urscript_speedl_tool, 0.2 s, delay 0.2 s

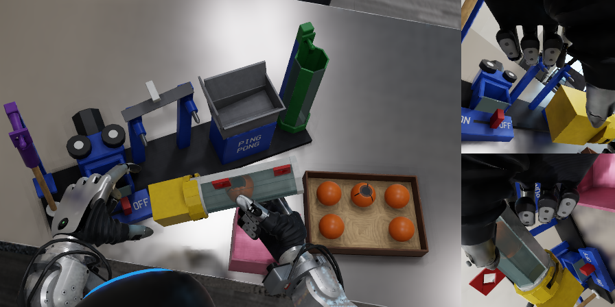R 80 722 312, -70 -58 42, 0 -60 -80, 46, tips 8 -74 140, 8 -138 138, 15 -88 86, 26 -93 78, 38 -100 70. L -56 714 287, 82 52 25, -21 -13 97, 69, tips -4 61 132, -4 155 130, 11 95 81, 26 99 78, 41 103 69. Camera 865, 8 89 46, 100 -9 0

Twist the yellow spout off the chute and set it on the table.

speedl(in_tool([0.000, 0.000, 0.000, 0.00, 0.00, 0.00]), a=5) # right
rq_move(255) # right
set_thumb([0.000, 0.000, 0.000]) # right
set_index([0.000, 0.000, 0.000]) # right
set_middle([0.000, 0.000, 0.000]) # right
set_ring([0.000, 0.000, 0.000]) # right
set_little([0.000, 0.000, 0.000]) # right
speedl(in_tool([0.014, 0.000, 0.046, 0.02, -0.05, 0.02]), a=5) # left
rq_move(62) # left
set_thumb([0.000, 0.000, 0.000]) # left
set_index([0.000, 0.000, 0.000]) # left
set_middle([0.000, 0.000, 0.000]) # left
set_ring([0.000, 0.000, 0.000]) # left
set_little([0.000, 0.000, 0.000]) # left
